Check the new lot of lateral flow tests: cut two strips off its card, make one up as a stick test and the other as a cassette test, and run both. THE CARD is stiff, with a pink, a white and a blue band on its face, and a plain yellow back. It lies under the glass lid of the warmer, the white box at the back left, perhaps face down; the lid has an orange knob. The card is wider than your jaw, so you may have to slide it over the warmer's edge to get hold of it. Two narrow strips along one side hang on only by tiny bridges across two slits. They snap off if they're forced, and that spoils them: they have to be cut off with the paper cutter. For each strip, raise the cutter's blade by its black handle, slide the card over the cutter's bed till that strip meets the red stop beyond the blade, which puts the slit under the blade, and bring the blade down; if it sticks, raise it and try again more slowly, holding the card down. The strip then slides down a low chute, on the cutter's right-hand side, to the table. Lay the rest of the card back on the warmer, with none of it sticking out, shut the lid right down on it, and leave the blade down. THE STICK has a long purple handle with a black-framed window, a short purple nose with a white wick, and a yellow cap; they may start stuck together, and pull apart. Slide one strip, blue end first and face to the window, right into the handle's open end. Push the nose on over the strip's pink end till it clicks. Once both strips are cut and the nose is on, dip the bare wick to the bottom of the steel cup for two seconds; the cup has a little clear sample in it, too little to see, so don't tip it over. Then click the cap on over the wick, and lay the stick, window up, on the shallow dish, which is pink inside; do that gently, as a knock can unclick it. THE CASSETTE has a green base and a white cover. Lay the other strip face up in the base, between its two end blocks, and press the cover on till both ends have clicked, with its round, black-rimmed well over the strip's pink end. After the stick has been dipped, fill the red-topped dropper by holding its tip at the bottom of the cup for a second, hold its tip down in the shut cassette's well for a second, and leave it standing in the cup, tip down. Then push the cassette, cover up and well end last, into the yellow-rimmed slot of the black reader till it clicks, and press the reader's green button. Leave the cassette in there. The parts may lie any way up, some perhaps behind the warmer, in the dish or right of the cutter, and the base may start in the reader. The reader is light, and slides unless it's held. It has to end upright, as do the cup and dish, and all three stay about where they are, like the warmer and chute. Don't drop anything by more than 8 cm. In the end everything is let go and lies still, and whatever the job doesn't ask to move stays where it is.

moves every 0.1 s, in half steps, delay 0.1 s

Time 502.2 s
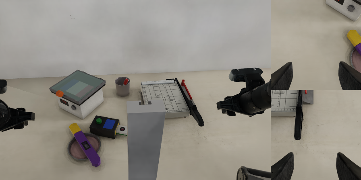C539 R577614367494581558600501509055 L415613353493582557599501511060

L504508500
L504508500
L502508500
L502508500
L502508500
L504508500
L502508500
L502508500
L502508500
L504508500
L502508500
L502508500
L502508500
L504508500
L504508500
L502508500
L502508500
L502508500
L502508500
L502508500
L504508500
L504508500
L502506500
L502506500
L502506500
L502506500
L502506500
L502506500
L502504502
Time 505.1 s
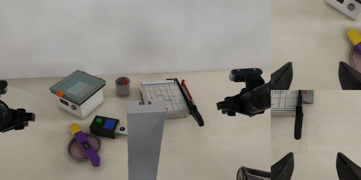C539 R577614367494581558600501509055 L415614353493582556599501511060

done
